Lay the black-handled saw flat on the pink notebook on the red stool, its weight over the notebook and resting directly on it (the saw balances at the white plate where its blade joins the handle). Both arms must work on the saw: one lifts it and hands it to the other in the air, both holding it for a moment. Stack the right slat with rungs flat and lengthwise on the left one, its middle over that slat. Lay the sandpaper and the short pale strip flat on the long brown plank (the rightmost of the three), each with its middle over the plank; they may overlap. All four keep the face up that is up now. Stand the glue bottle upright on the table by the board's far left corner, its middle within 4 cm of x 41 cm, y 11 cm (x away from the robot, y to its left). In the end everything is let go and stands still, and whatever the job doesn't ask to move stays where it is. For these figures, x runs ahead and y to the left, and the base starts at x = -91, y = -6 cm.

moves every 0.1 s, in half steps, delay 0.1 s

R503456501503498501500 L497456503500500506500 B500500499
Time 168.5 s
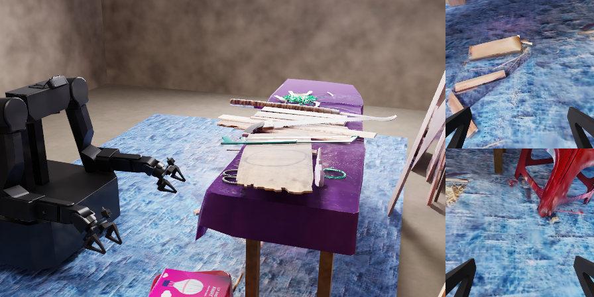C520 R399744655574553459461484409099e288720694 L452741785582552479467515407099e344720833

R503412503505496502500 L495412509501500513500
R516364502504496494500 L502364506496502506500
R518346491501496491500 L511350513496500501500
R516346487501496491500 L511354511498500501500
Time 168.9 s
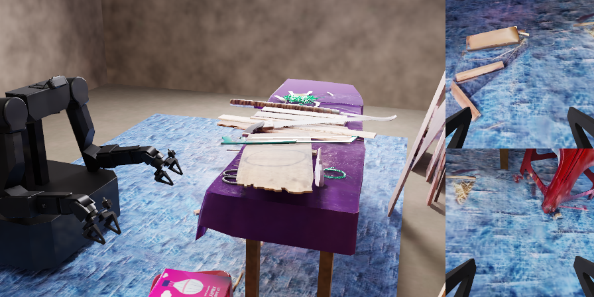C520 R399732658571561465464488408099e290720693 L448729786574564480465511407099e347719833

R512354487500496494500 L503362507498502505500
R512360493502496495500 L504364509498500505500
R512360493502496495500 L505362513499500503500
R510360492502496493500 L504366509498500505500
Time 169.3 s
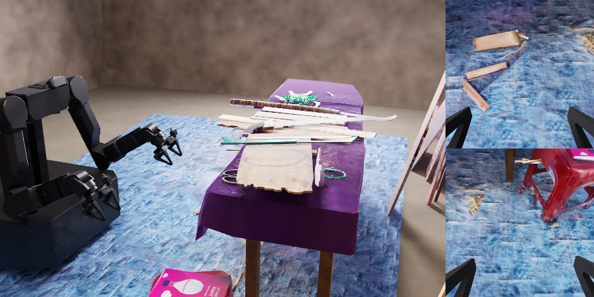C520 R400709658570564470466493406099e299717686 L447705788567572479464507407099e360713835

R508362493500496496500 L503368512498500507500
R506364493500496496500 L500368506502502506500e683222731
R509362494502496495500 L495376530523502508500e656190690
R507366495503498497500e494330285 L488374518517502515500e611212602
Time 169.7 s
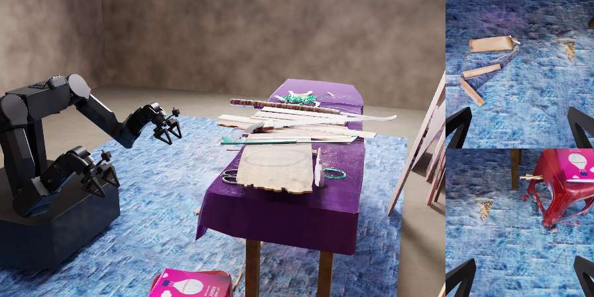C520 R402685659571566477469500405099e311707675 L447682788559577475465497406099e384686855

R497370488491494504500 L493370509513502510500
R493374488486496508500 L493380492508498510500
R502378506497500503500e515288395 L490390487507492512500
R503382512494500507500 L494386485511488511500
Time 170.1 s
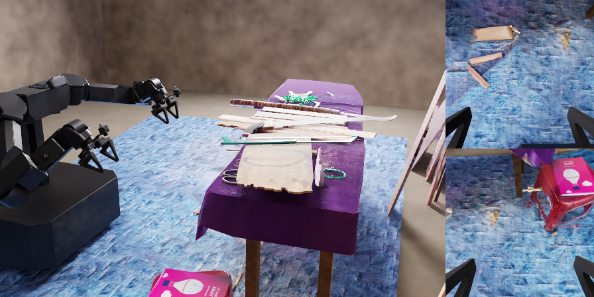C520 R403660658570569480469504405099e312670641 L444659787548585479466496406099e399637865

R496380495493506509500 L499382486510482513500
R497382497497508508500e505302479 L496392469509482518500
R498384490497512508500 L497392454508482516500
R497386482497516510500 L498394456509480518500
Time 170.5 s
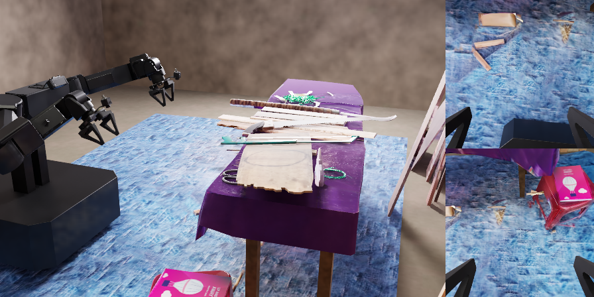C520 R403637663565573480469502405099e315631633 L441638782536593489477497403099e399602855

R500390485503516512500e488340529 L498392458509478518500
R502398488501514508500 L508428477505486507500
R505406490500512504500 L515466494500494496500
R506434500503508507500 L509506507e487484499
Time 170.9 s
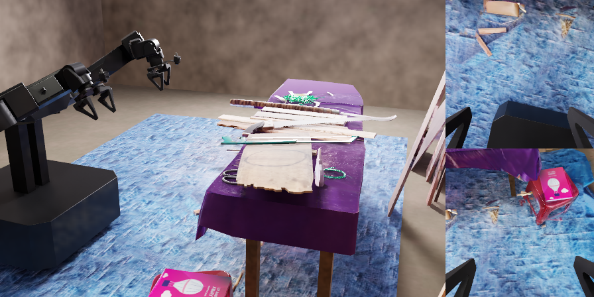C520 R401616661558577475460501408099e313603637 L439620774528596496486500401099e393577841

R507456497500506504500 L505512507e483480496
R506456498500506500500 L504496509
R502466499501506504500e494452524 L500484500
R503460501501504504500e494448528 L501494497
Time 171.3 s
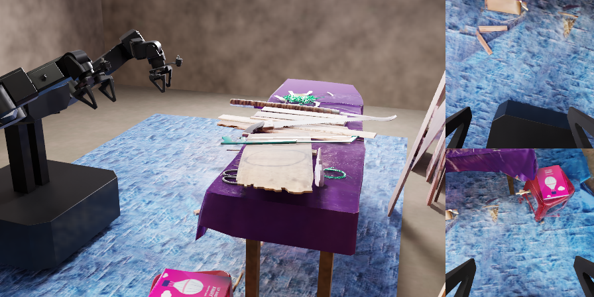C520 R401608661554580475457500410099e312592642 L440622776527596497488500401099e391576841

R504458500 L500498496e488482492
R506472498500504500500 L500498496e486482491
R504482499 L503490501
R503480503501502502500e492460524 L502492499
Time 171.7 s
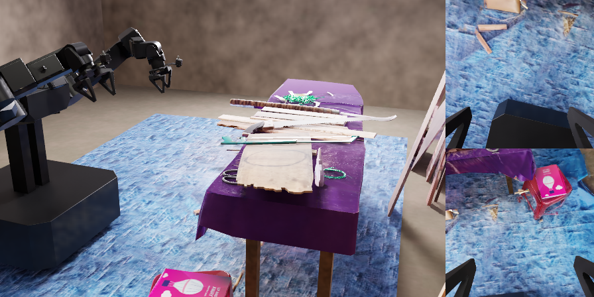C520 R401602661553581474456500410099e311585645 L440623776526597496488500401099e390574840

R503476501e487456527 L501494497
R500470496496506500500 L501494497
R504478499 L501494497
R504490500 L501494497
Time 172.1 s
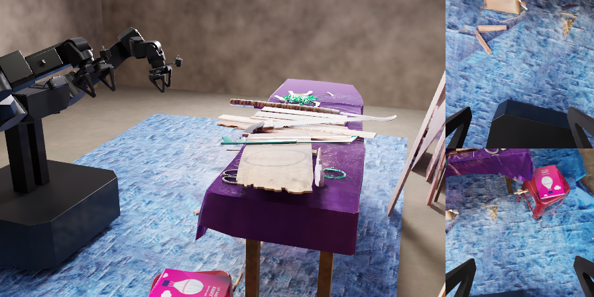C520 R401599661552581474455500411099e309580648 L440623776526596496488500401099e389573840

R503492501e496484512 L501494497
R500494500e494486511 L499496498
R500490500
R503494501
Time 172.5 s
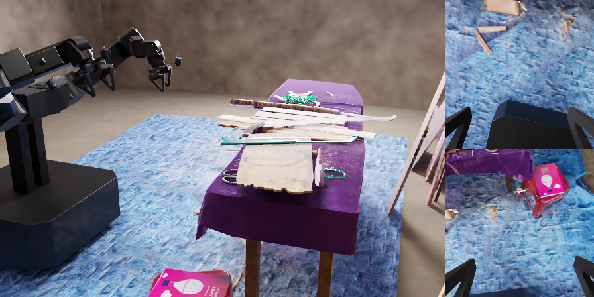C520 R401598661551582474454500411099e309578650 L440622775527596496487499401099e389573840

R504496500
R503496501
R503496501
R503496501
R503496501
R503496501
R503494501
R502496499
hold
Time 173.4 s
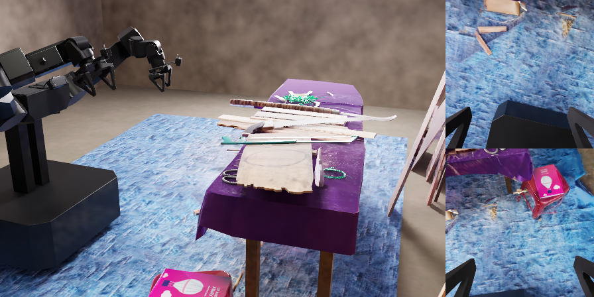C520 R402598661551582473454499411099e309577650 L440622775527596496487499401099e389573840

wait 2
B505499501
B510499502
B515498503
B519497504
B520497504
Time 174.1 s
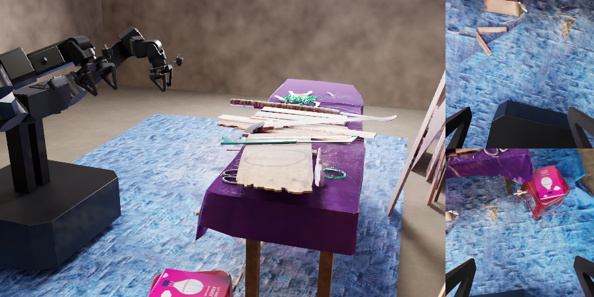C520 R404598661551582473454500411099e311577649 L441622775527596496488499401099e391573840

B521497504
B521497504
B521497503
B521496504
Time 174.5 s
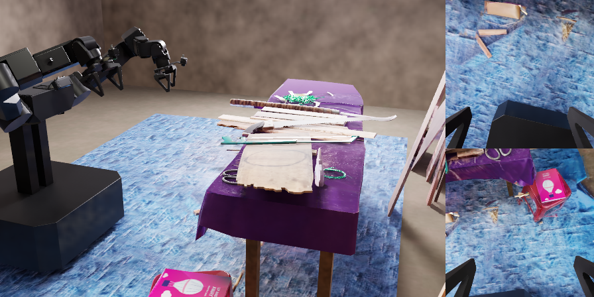C520 R409598659551582474455500411099e316577647 L446622774527596496489499401099e394573838

B521496504
B520496504
B520497504
B520497503
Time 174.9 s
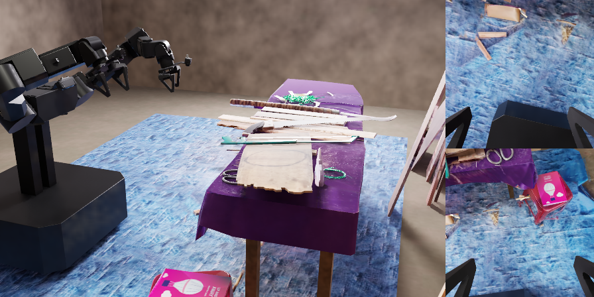C520 R414598658552582474456500410099e322577645 L450622773527596497489499401099e398573837

B521497503
B521497504
B521496504
B521496504
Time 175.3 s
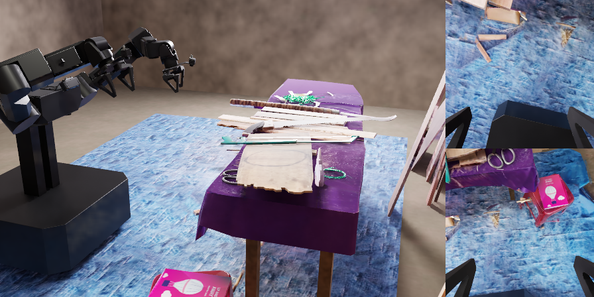C520 R420598656552582475456500410099e327577643 L455622772527596497490499401099e402573835

B521496504
B521496504
B521497504
B521497504
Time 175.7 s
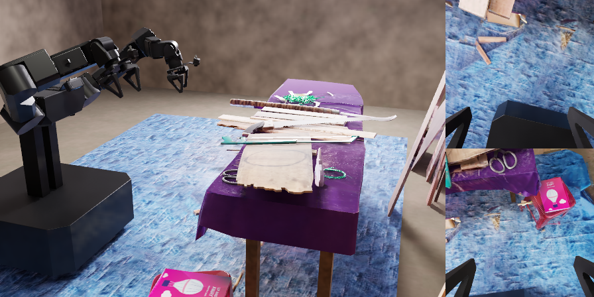C520 R425598655552582475457500410099e333577641 L459622771527596497491499400099e407573833

B520497504
B520497503
B520496503
B520496504
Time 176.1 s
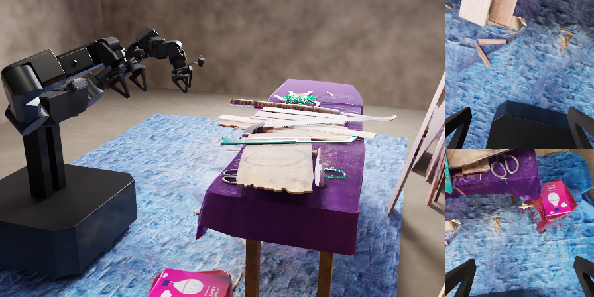C520 R430598654552582475458500409099e338577639 L464622770527596497492499400099e411573832

B521496504
B521496504
B521497504
B521497504
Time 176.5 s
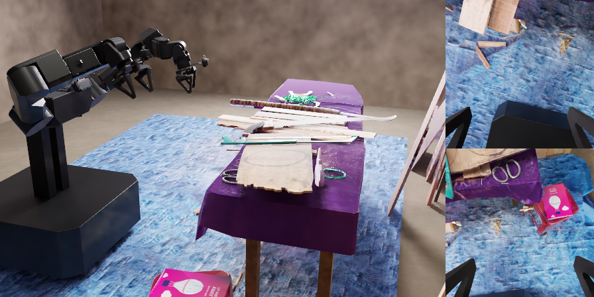C520 R436598652552582476459500409099e344577637 L468622768527596497492499400099e414573831

B521497503
B521497504
B521496504
B521496504
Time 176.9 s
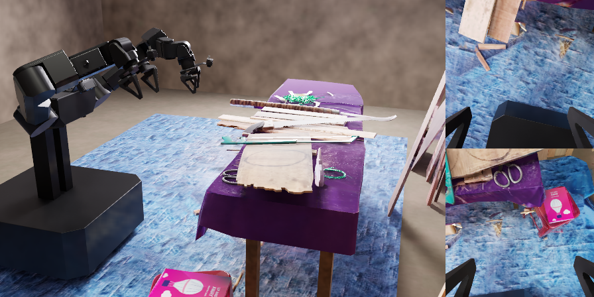C520 R441598651553582476459500409099e349577635 L473622767527596498493499400099e419573829

B521496504
B520496503
B520497503
B520497504
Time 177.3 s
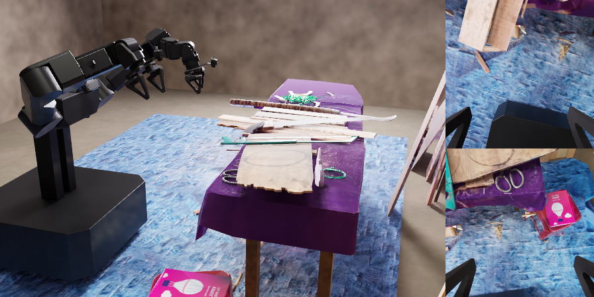C520 R447598650553582477460500408099e355577633 L477622766527596498494499400099e423573828

B520497504
B521496504
B521496504
B521496504
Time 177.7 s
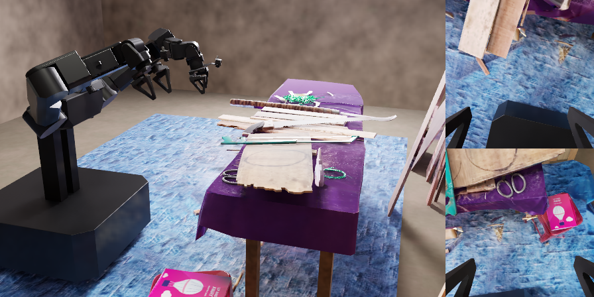C520 R452598649553582477461500408099e360577631 L482622766527596498494499400099e427573826

B521496504
B521497504
B521497503
B521497503
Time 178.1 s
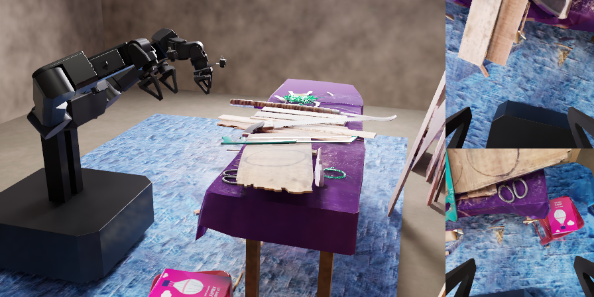C520 R457598647553582477461500408099e366577629 L486622765527596498495499400099e431573825

B521496504
B521496504
B520496504
B520496504
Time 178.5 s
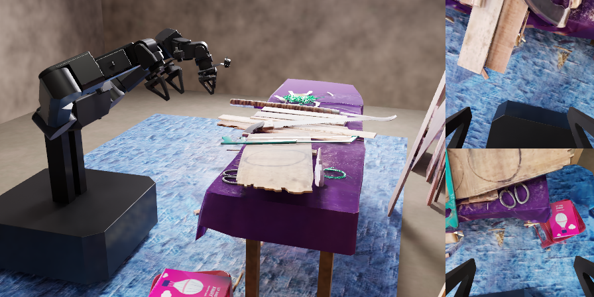C520 R463598646553582478462500408099e371577628 L491622764527596498496499400099e435573824

B520497504
B520497504
B521497504
B521496503
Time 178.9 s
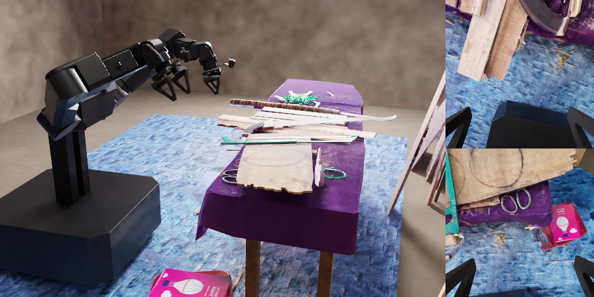C520 R468598645553582478463500407099e377577626 L495622763527596499497499400099e439573822

B521496503
B521496504
B521496504
B520497504
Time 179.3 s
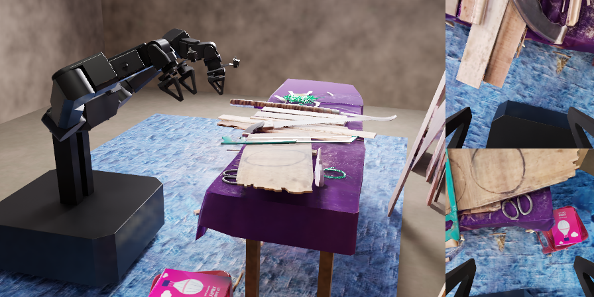C520 R474598644554582479463500407099e383577624 L500622762527596499497499400099e443573821

B520497504
B520497504
B521496504
B521496504
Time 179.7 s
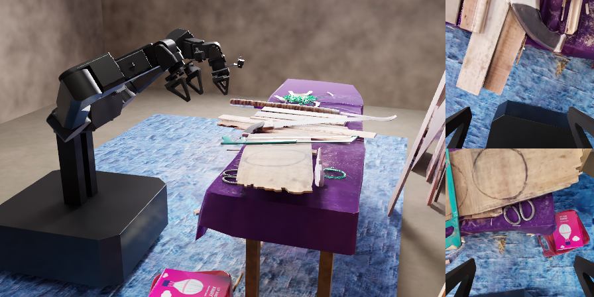C520 R479598643554582479464500407099e388577622 L504622761527596499498499400099e447573820

B521496503
B521496503
B521497504
B520497504
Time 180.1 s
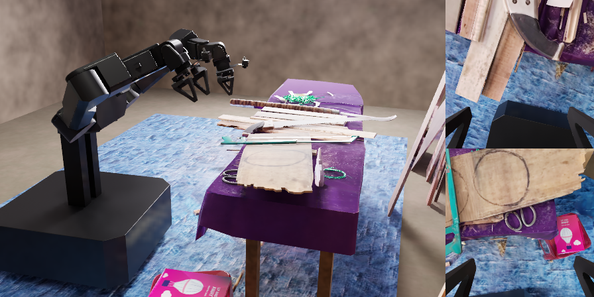C520 R485598642554582479465500406099e394577621 L509622760527596499499499400099e452573819

B520497504
B520497504
B521496504
B521496504
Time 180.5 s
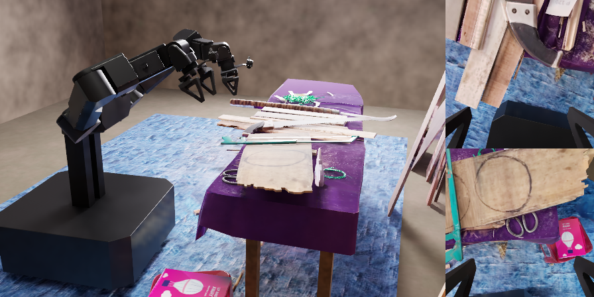C520 R490598641554582480465500406099e399577619 L514622760527596499500499400099e456573817

B521496504
B521496503
B521497503
B520497504
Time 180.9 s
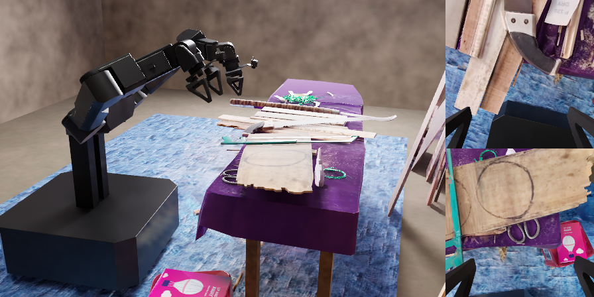C520 R496598640554582480466500406099e405577618 L518622759527596500500499400099e460573816

B520497504
B520497504
B520497504
B521497504
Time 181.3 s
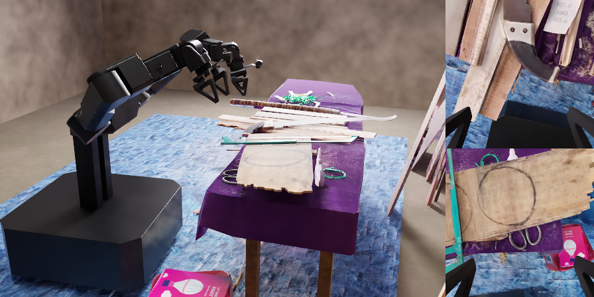C520 R501598640554582481467500406099e411577616 L523622758527596500501499400099e464573815

B521497504
B521497503
B521497503
B521497504
